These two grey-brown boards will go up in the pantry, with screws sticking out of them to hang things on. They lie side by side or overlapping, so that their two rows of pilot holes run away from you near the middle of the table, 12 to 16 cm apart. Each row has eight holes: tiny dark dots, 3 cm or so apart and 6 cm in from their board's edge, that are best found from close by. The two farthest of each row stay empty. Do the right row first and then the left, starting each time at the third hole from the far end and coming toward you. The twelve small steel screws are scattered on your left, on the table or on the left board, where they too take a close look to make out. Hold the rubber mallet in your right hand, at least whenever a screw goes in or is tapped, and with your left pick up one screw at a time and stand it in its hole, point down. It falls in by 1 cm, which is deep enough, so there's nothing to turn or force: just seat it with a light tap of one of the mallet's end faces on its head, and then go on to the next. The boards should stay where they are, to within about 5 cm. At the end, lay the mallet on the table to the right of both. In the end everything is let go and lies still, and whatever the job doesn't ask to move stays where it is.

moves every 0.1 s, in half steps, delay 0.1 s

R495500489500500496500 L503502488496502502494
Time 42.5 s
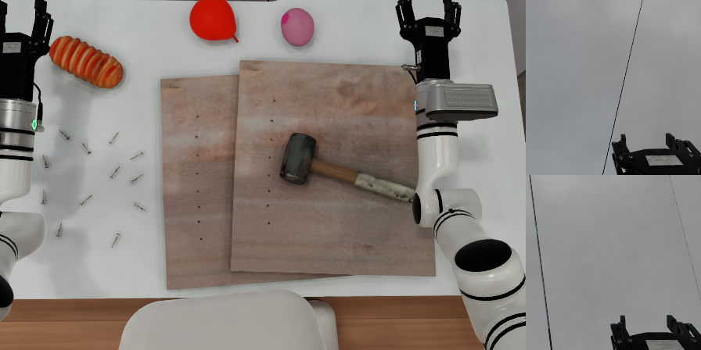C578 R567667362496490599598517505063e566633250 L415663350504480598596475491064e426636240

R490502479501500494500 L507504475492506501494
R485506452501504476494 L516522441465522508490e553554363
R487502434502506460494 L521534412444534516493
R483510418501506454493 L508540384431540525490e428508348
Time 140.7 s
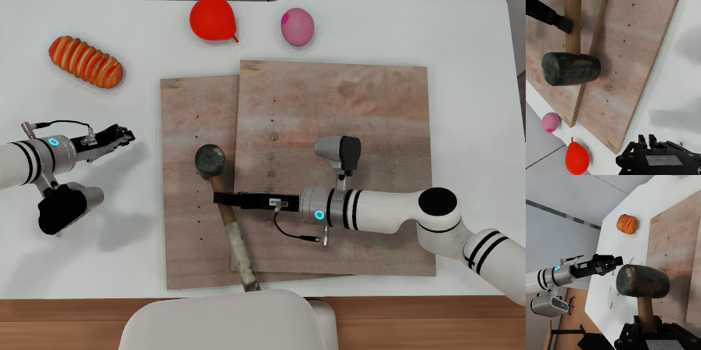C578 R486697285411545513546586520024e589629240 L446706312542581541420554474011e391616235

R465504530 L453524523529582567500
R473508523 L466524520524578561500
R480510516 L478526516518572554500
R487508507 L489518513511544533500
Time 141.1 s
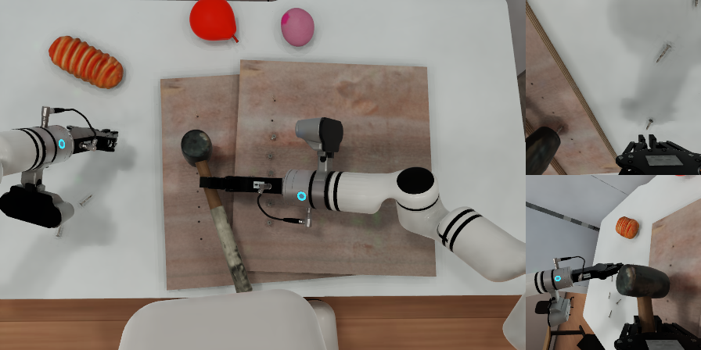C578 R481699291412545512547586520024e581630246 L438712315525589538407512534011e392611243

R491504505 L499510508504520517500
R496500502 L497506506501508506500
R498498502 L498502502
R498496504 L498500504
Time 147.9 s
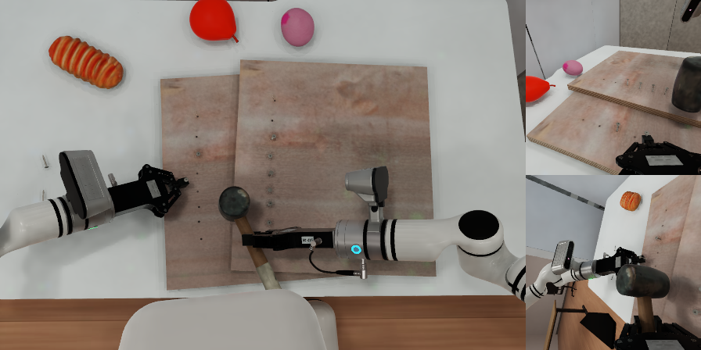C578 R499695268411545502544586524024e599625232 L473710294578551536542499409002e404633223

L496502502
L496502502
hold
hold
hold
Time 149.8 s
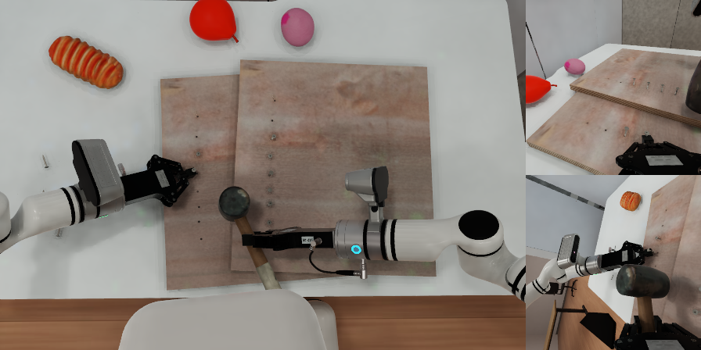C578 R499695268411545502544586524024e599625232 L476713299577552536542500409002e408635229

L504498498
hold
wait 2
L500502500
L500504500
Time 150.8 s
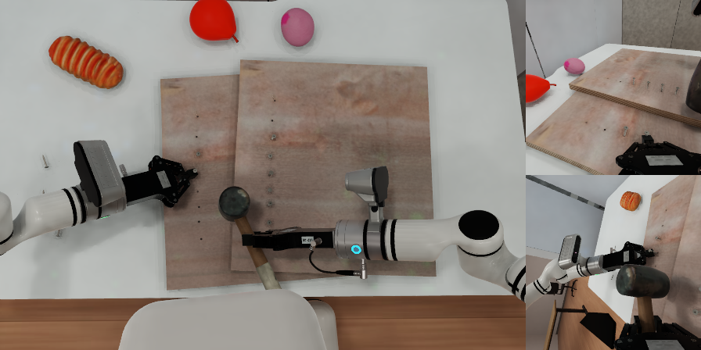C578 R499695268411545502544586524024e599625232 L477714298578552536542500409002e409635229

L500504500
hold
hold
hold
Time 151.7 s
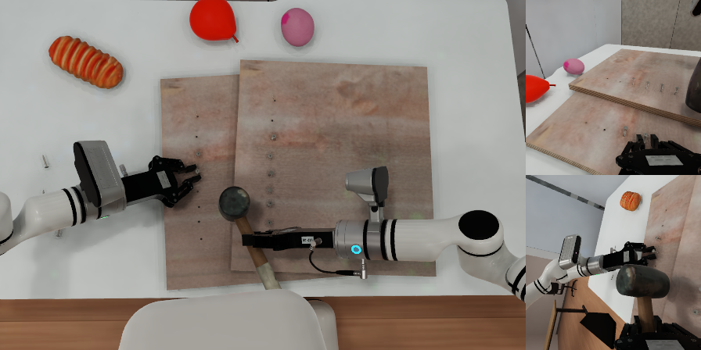C578 R499695268411545502544586524024e599625232 L476713298578551536542500409017e409635229

L464474482
L459478488505500507500
L466486496509502513500
L447480504524512537500
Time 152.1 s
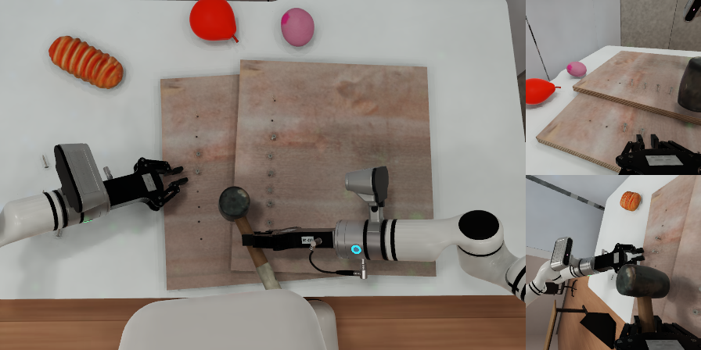C578 R499695268411545502544586524024e599625232 L471709296577552537541503409017e402631225

L421474510538522558500
R489500511 L386474514545530573500
R478500522 L365482518544536579500e414372537
R456500538 L357486525540542581500e436358570
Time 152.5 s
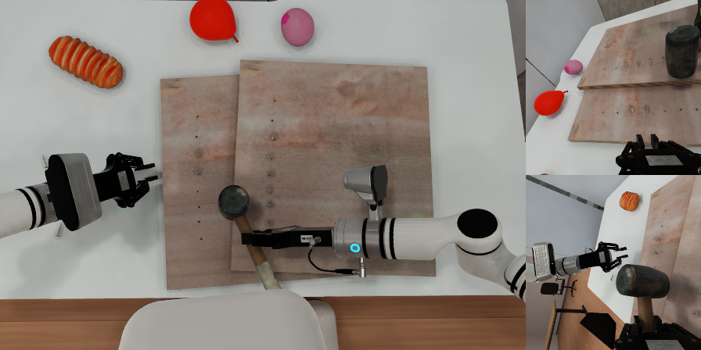C578 R498695269411545502545586523024e598625233 L456705297558571540517538409017e389618223

R443502548 L356488533534544580500
R458498532 L412484531523530549500
R463498526 L417496523517536552494
R462504532 L390512514513544570493
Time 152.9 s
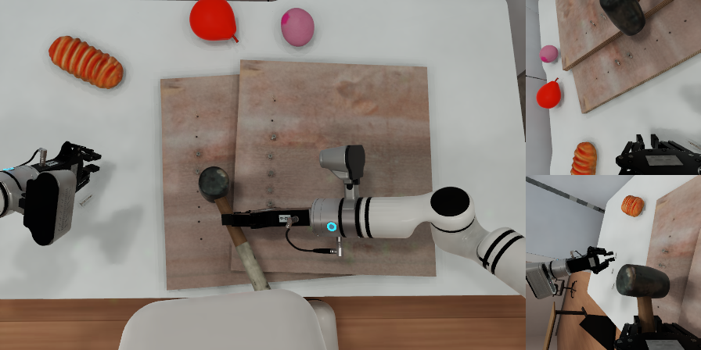C578 R490696276411546502545586524024e592627240 L433704301533584543473552419016e381600232

R458504536 L381518520510552579495
R461504530 L396524515504554579500
R470508519 L428528515496554574500e530534539
R474508513 L450532513491550569500e541546547
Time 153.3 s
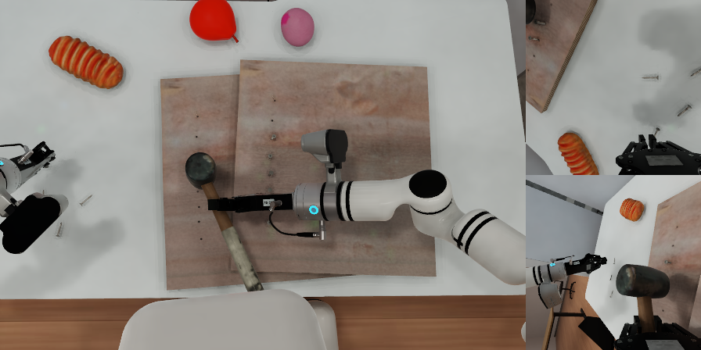C578 R484698282411546503545586524024e585629245 L410709303500591541423526442010e383600237

R483506506 L485528506494530542500
R490504503 L499518506496516520500
R494500501 L500508504499506508500
R496498502
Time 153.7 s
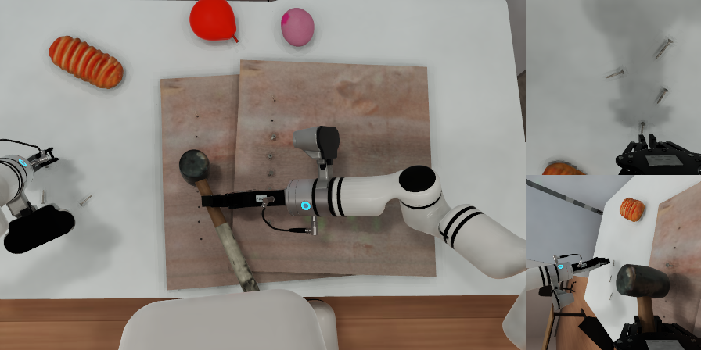C578 R482700283411546502545586524024e581630247 L406714304483591539409501458010e389606243

R496496502
R496496502 L496500498
R496496502
R496496502
R498496502
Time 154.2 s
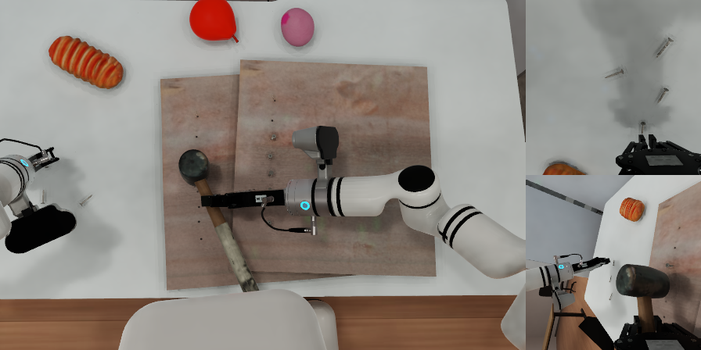C578 R482700284411545502545586524024e581630247 L406714304483590539409500459010e390607243

hold
hold
R500506500502500498490
R502510498
R504514496502500496490
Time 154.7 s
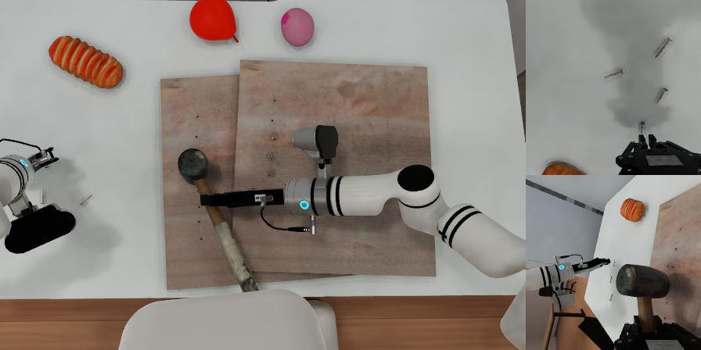C578 R481700284411545503545586525024e581630247 L406714304482590539409500459010e390607243

R504518496
R504518496501500494490
R506520499501500494490
R500500500500500500490
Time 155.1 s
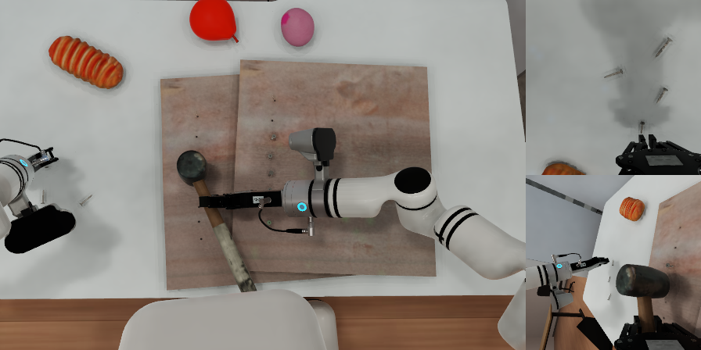C578 R481701283411546503545585525024e580631247 L406714304482590539409500459010e389607243

R500500500500500500490
hold
hold
R502490500500500502490
R504478500497500506490
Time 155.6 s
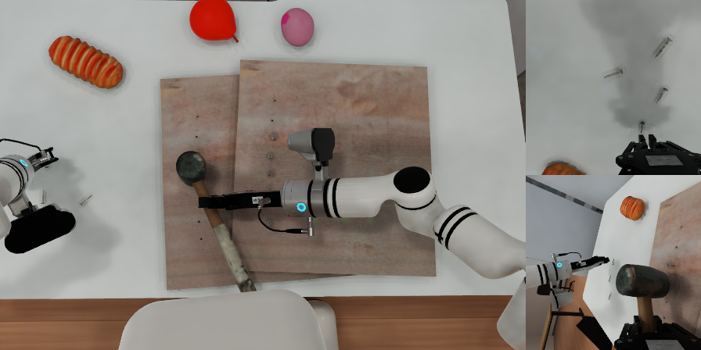C578 R480701283411546502545586526024e580631247 L406714304482590539409500459010e389607243

R506484501497500506490
R506496501
hold
hold
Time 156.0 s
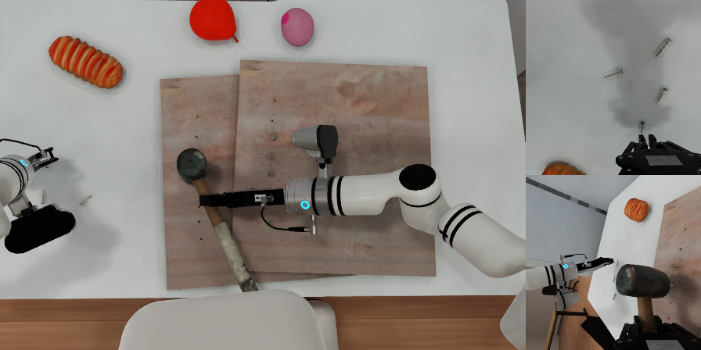C578 R481699283410544502543587525024e581630247 L406714304482590539409500459010e390607243

hold
R502496496 L500508502
R504490496498498500490 L500518502500498500500
R518488484498494498490 L504524500
R531484473500494498490 L508526501
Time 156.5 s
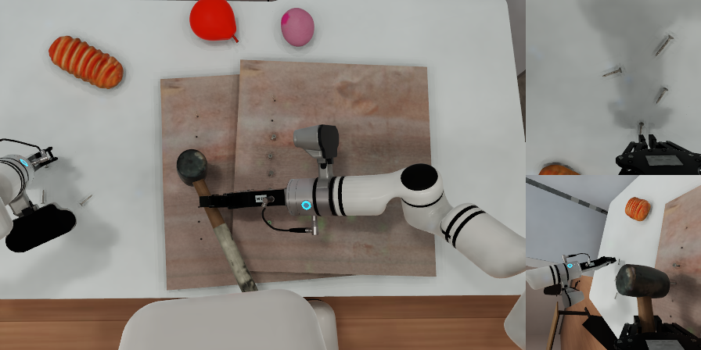C578 R482697282410543500542587524024e583629246 L405716305481590539409500458010e390608243

R547488455500494498490 L506522501
R562498446500494498490 L506518497
R573504437500494496490 L506512497
R576506432500494496490 L504508496
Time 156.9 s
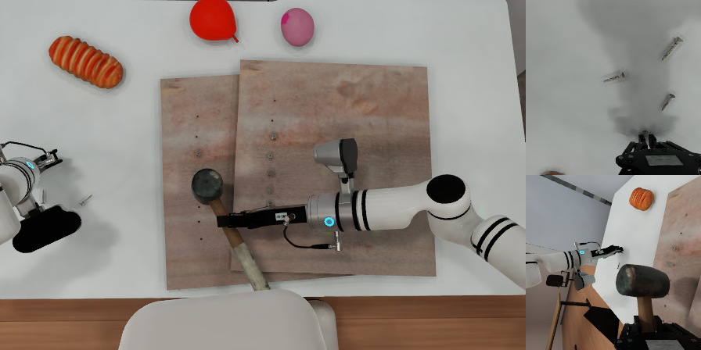C578 R490694273410543496541587527024e591626242 L406719305482590539409500458010e392611243

R565508438 L504508496498500498491
R553508453498498498490 L503508494498498498492
R529504475 L501506494
R511504491 L502504496
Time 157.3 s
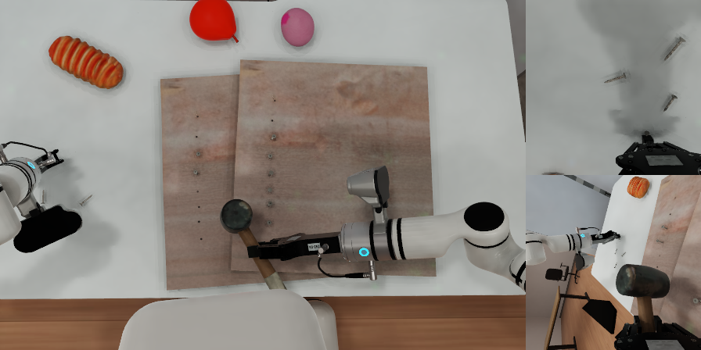C578 R501695263411545494541587528024e599624234 L406720305482590539409500458002e392611243

L502504496
L502506496
L502504496
L503504494
L503506494
L503506494
L503496494
L503486494
L500480498500498496499
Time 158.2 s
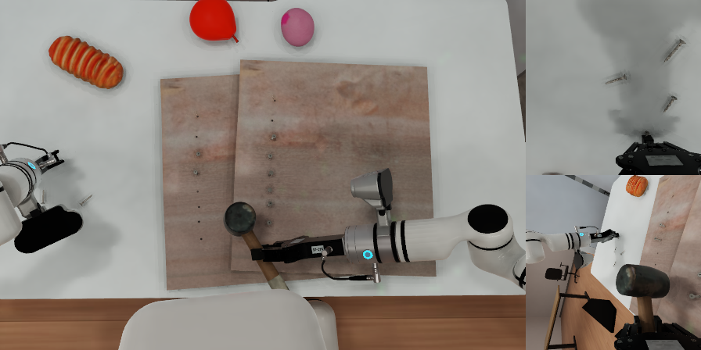C578 R502695262411545493541587528024e600623233 L406719304482591539410500457002e392610243

L500476502501496494499
L515464496503482472500
L531450493507468452500
L546448481504458442500
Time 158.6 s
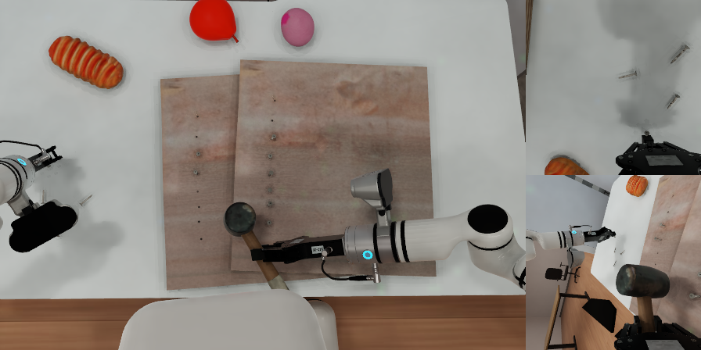C578 R502695262411545493541587528024e600623233 L410713304492592539415514450002e387606240

L564454469499456436500
L590462465493456431500e476498437
L599470462489456432500e488516440
L617486454481456432500
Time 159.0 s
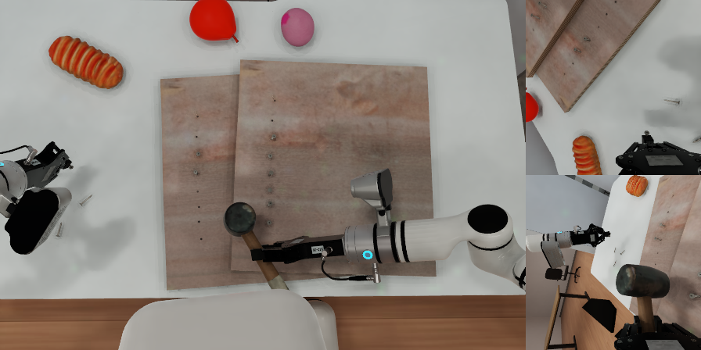C578 R502695262411545493541587528024e600623233 L426703299522589540449546427002e381602229

L623494455477458431500
L624500465473462433500
L622508465467462432500
L616516472463464432500
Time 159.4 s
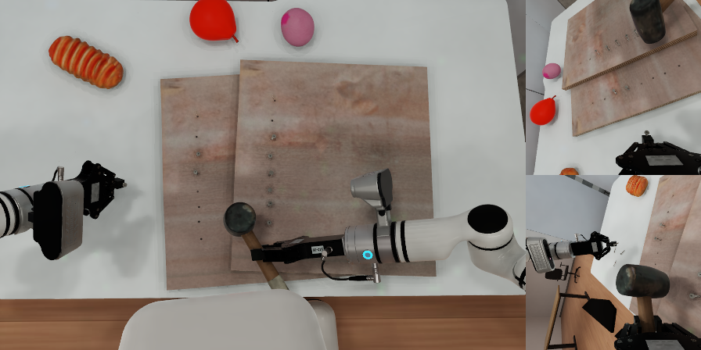C578 R502695262411545493541587528024e600623233 L450702291552577536495545411002e383610222

L610526469457468431500
L591530479454472437499
L578530486458478443499
L551520497474488463500
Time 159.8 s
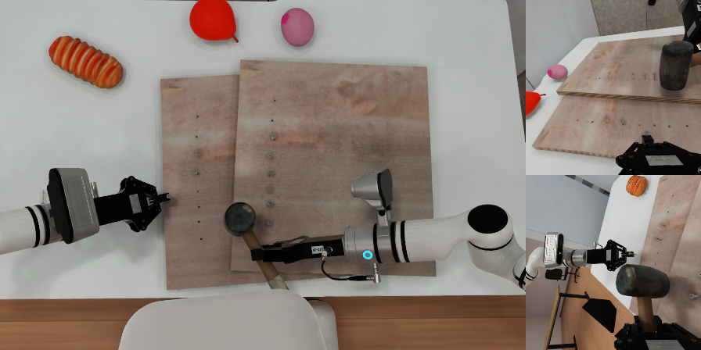C578 R502695262411545493541587528024e600623233 L467708286575559530528512405002e395627219

L536512500488496481500
L517502506497500494499
L508500503
L504498502
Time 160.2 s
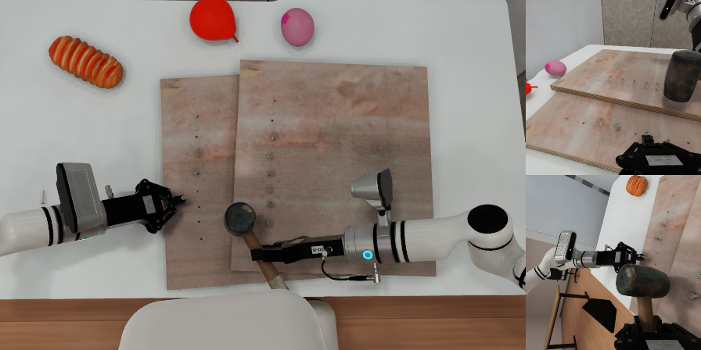C578 R502695262411545493541587528024e600623233 L472711286581552527532500405002e402632224

hold
hold
hold
hold
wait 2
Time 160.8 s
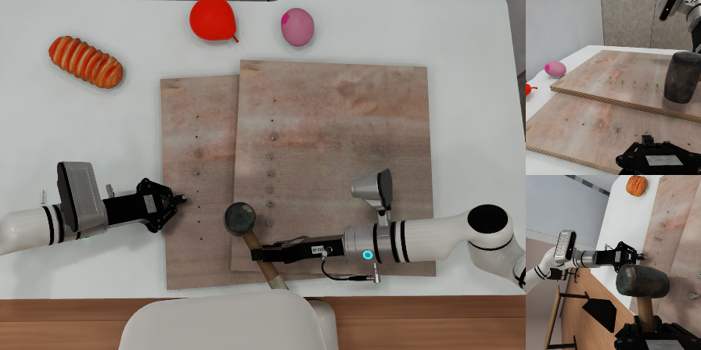C578 R502695262411545493541587528024e600623233 L473710286581552527532500405002e402632224

hold
L509502509
L518504516
L524504519
L524504519
L513504511
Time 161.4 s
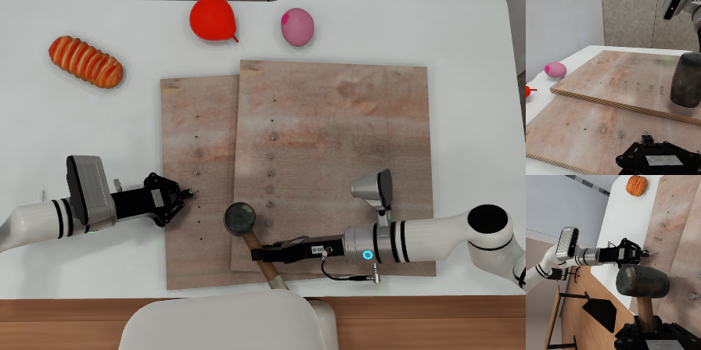C578 R502695262411545493541587528024e600623233 L476711289581552527532500405002e404633227

L506504505
L500506502
L502506500
hold
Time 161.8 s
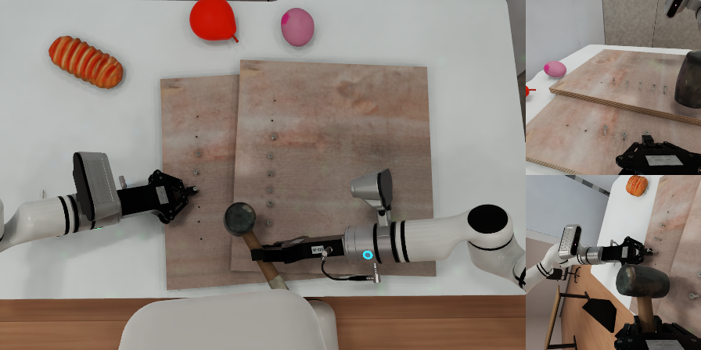C578 R502695262411545493541587528024e600623233 L477713290581552527532500405002e406633228

hold
hold
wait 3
L500502500
L500504500
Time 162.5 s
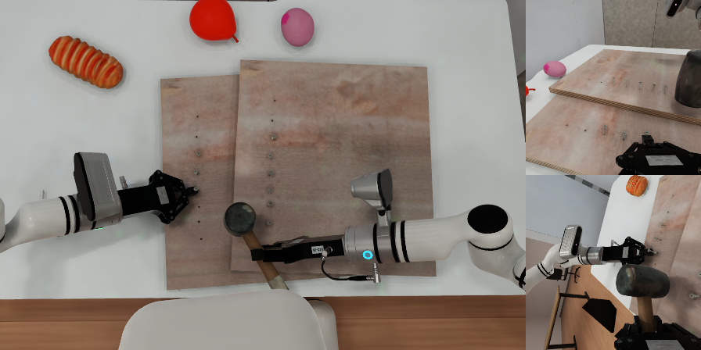C578 R502695262411545493541587528024e600623233 L477713290581552527532500405002e407634229

L500504500
L500504500
L500504500
L500506500
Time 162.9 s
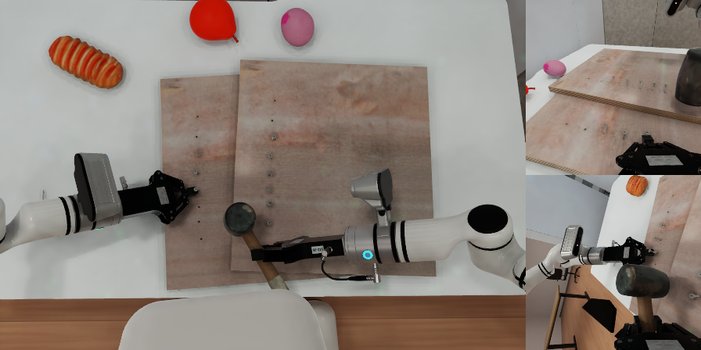C578 R502695262411545493541587528024e600623233 L477714290581552527532500405002e407634229

L500504500
hold
hold
hold
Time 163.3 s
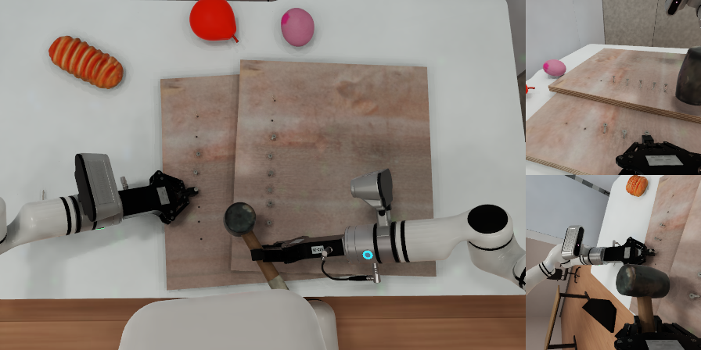C578 R502695262411545493541587528024e600623233 L477714290581552527532500405002e408634229

L498500500500500500516
L498498500500500500516
L492496497500500500513
L486496497
L471486489
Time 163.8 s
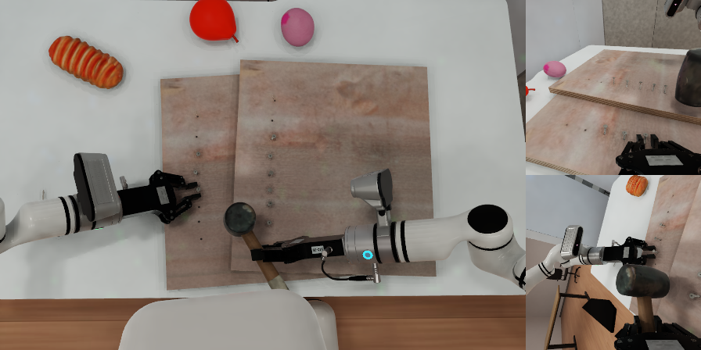C578 R502695262411545493541587528024e600623233 L477713290581551527532500405017e407634229

L461474486
L463482490504502504500
L475490493509504507500
L470484495534522524500
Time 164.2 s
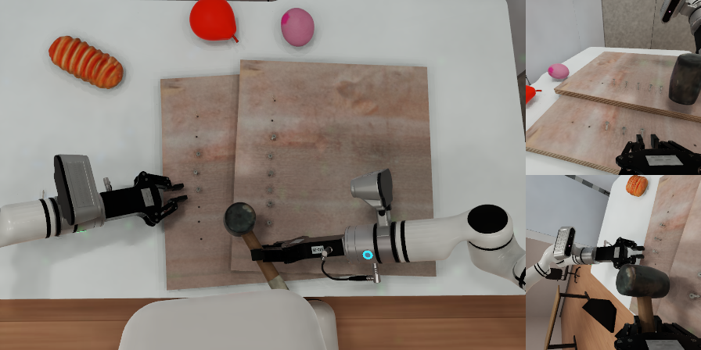C578 R502695262411545493541587528024e600623233 L472709289581552528531502405017e401631225

L456478495558538540500
L434478499571550552500
L422484496572556558500e440440480
R487500509 L414490497570562558500e445438488
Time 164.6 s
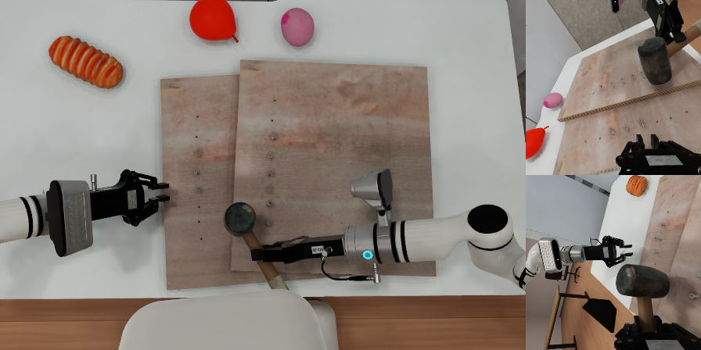C578 R502695262411545493541587528024e599624234 L464704288573562529495547412017e393625220

R474500519 L408494496568566558500
R454500535 L408504496564568559493
R441502544 L412508495560570559493
R439502544 L416514497556574558500
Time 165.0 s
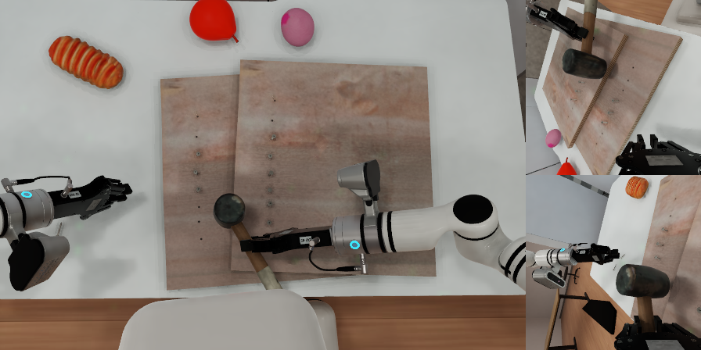C578 R496696267411545493542587527024e596625238 L447703287559575530435566462013e385615218

R444504538 L420518498552578558500
R454506531 L432524497546582557500e484466516
R459506528 L440530498542582559500e486466523
R470508519500498502490 L457526506536578554500
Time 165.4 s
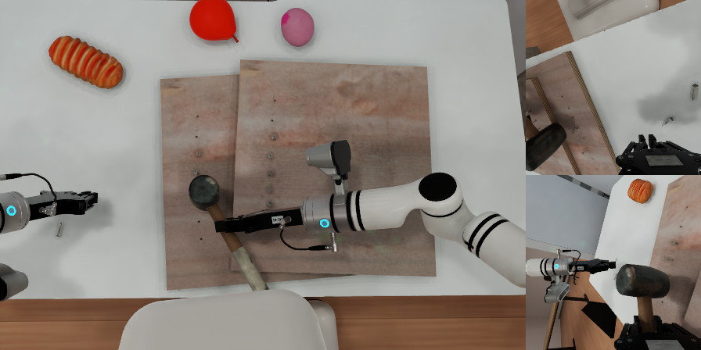C578 R487698273411545493542586528024e587628245 L432708286543585530411534530010e382610218

R476508516 L471526505531576550500
R485506508 L487520505519550530500
R489504505 L493512505509522513500
R496500502 L500506502504506504500
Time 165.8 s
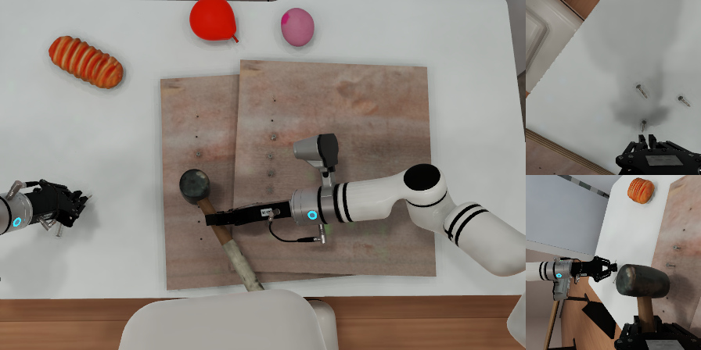C578 R484700276411545492541587528024e582629247 L427713286531590530428502569010e382607223

R498498504
R498496504
R498498504
R498498504
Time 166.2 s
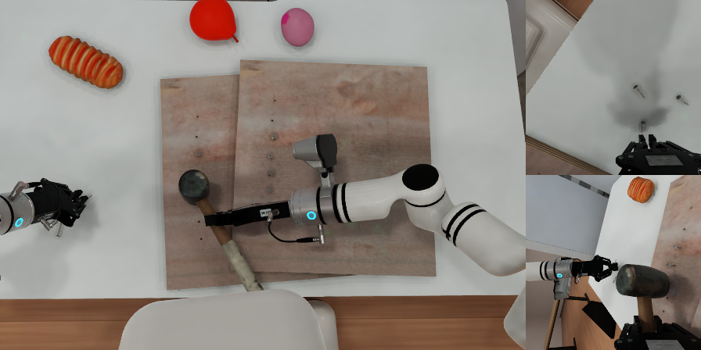C578 R483700276411545492541587528024e581630247 L427714287530590530429500571010e382608223

R498496504
hold
hold
hold
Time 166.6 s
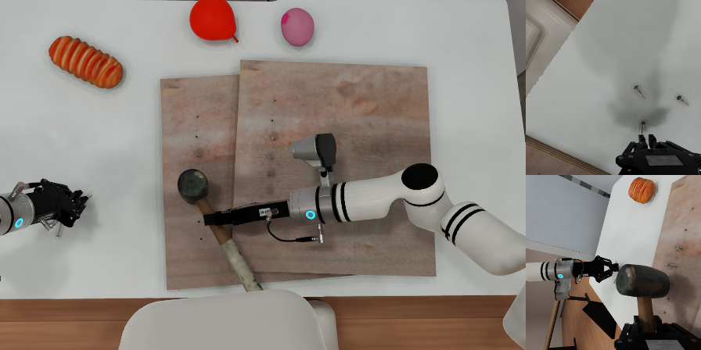C578 R483700276411544492541587528024e581630247 L427714287530591530429500571010e382608223

hold
R502506500500500498490
R504512500500500496490
R504516498503500494490
R504516498
R504516496500500496490
R506520497501500494490
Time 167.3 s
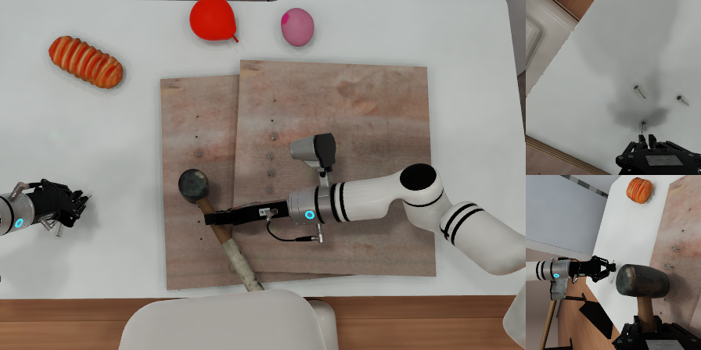C578 R483701276412546493542586529024e581629248 L427714287530591530429500571010e382608223

R500500500500500500490
R500500500
hold
hold
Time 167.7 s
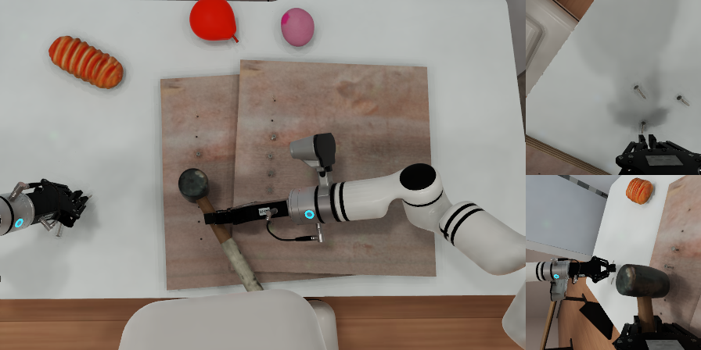C578 R483701277411546493542586529024e581629248 L427714287530591530429500571010e382608223

R500490498498500502490
R502478498497500506490
R504482500
R504496500
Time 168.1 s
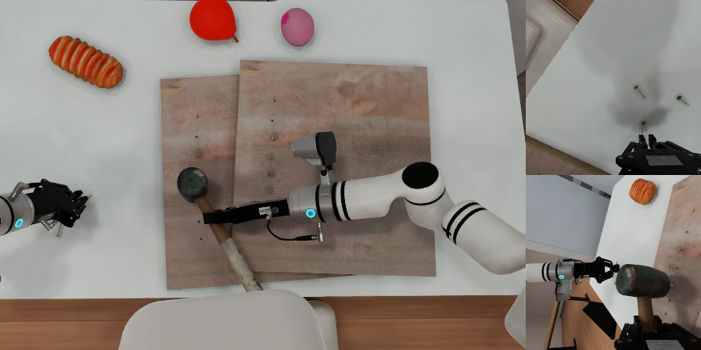C578 R483699276410544493540587528024e581629248 L427714287530591530429500571010e382608223

hold
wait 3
R507494495500496500490 L500510502
R509486491 L502518502500498500500
R531482475500492498490 L502522502
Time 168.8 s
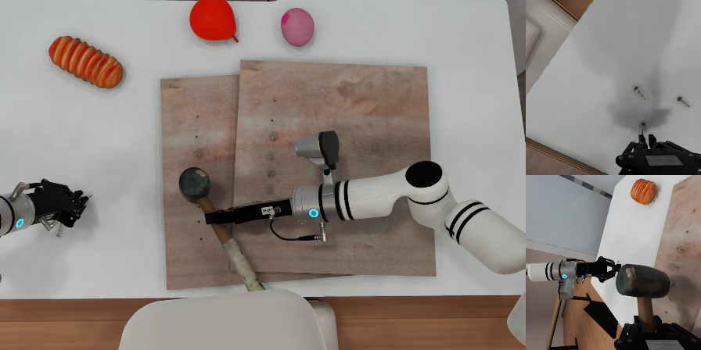C578 R484698276410543491540587528024e583628247 L427715287530591530429500570010e382609223

R551484459500490498490 L504522502500498500500
R579496442500490498490 L502518500
R592500431500492498490 L502514500
R587506435500494496490 L498510500
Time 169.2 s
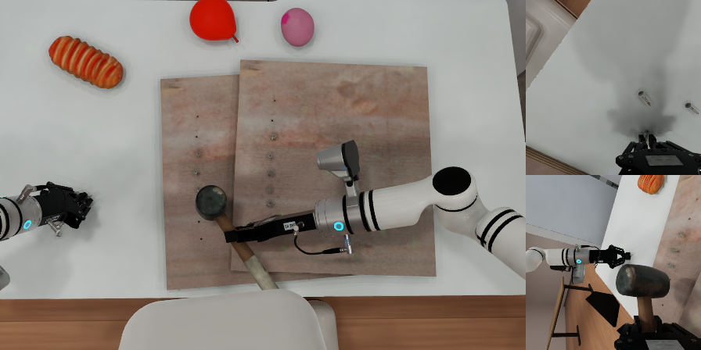C578 R494694267411543486537587532024e591625244 L427719287529591531428500569010e384611223

R574508446500494496490 L498506498
R541506470 L498506496498500500491
R515504488 L496508496498500500492
L494506497
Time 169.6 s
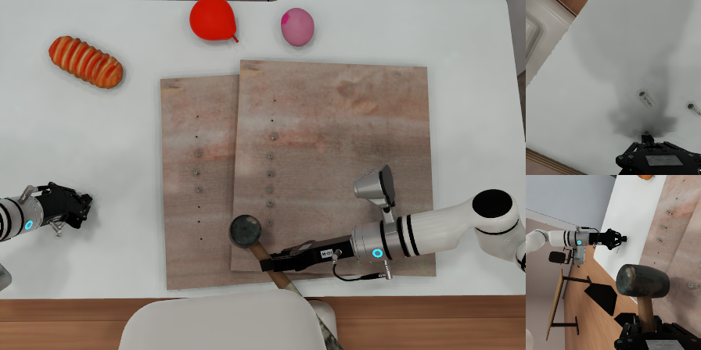C578 R506695258412545483538586533024e599622238 L428720287530590531428500569002e384612223

L496504498
L496504498
L494504497
L494504497
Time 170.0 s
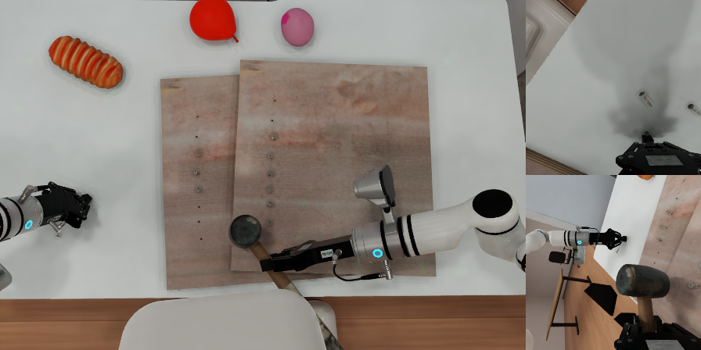C578 R506695258412545483538586533024e599622237 L428720287530590531428500569002e384612223

L496504498
L494504497
L494504497
L494496497
L494486497
L496478498498496498500
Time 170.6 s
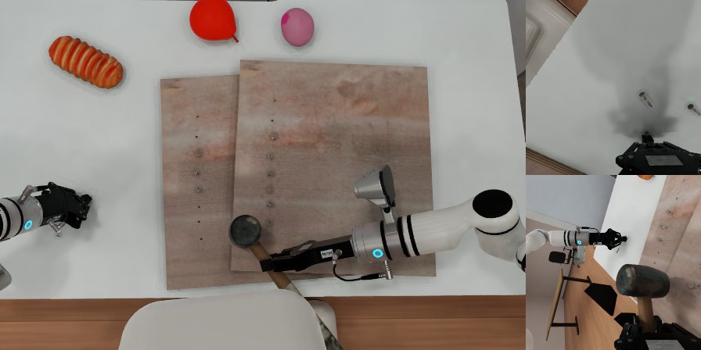C578 R506695258412545483538586533024e599622237 L428719287530590530428501569002e384612223

L496478502496490496500
L506464497484464478500
L517450496474440461500
L531448491465424450500
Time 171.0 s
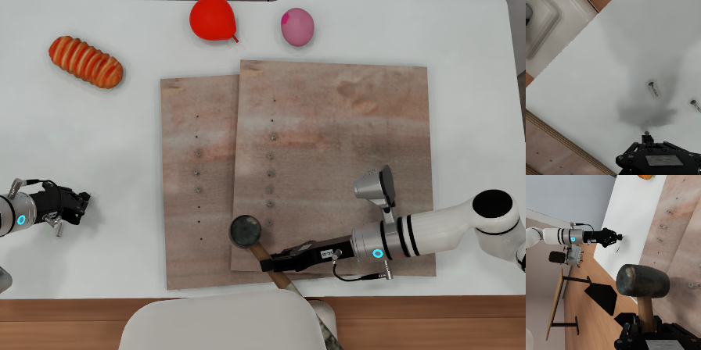C578 R506695258412545483538586533024e599622237 L430713287535589530417515554002e382609222

L544452485458420445500
L560462482452422445500
L568472483447424446500
L580482484443428446500
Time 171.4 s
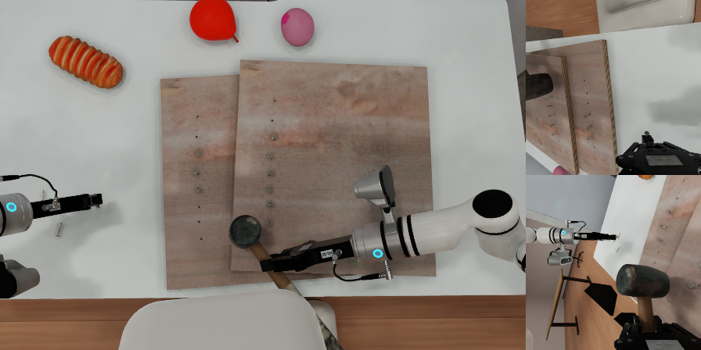C578 R506695258412545483538586533024e599622237 L440704284552581528418556490002e382609218

L584488485439430445500
L586498485435434447500e516526520
L588506487433438449500e522530524
L579514496429440452500
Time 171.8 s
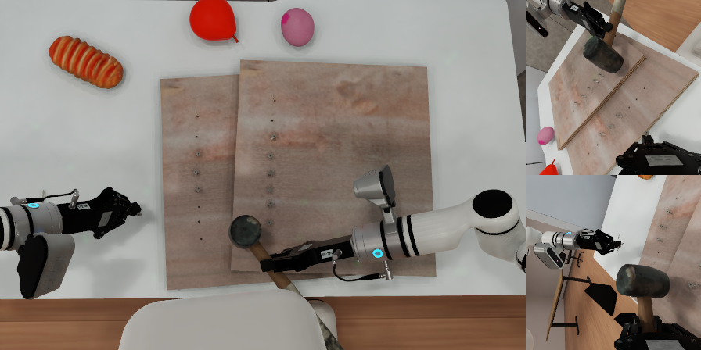C578 R506695258412545483538586533024e599622237 L457702280568569524464560429002e385614220

L577520494425442450500
L565526497426450454500
L555530498430458456500
L538522502459476473500
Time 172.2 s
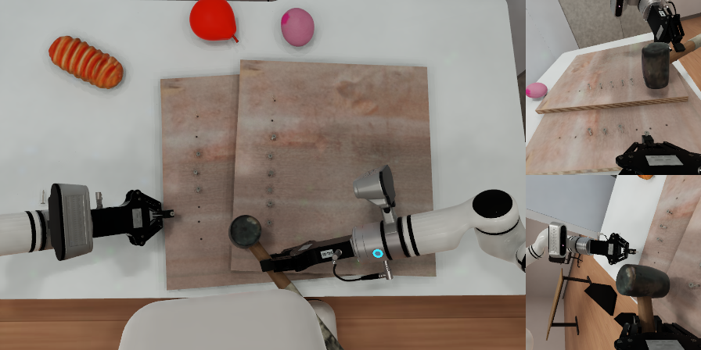C578 R506695258412545483538586533024e599622237 L469708279580557520514515402002e393624225

L528512503481490486500
L512502503495496493500
L504498504
L502496502
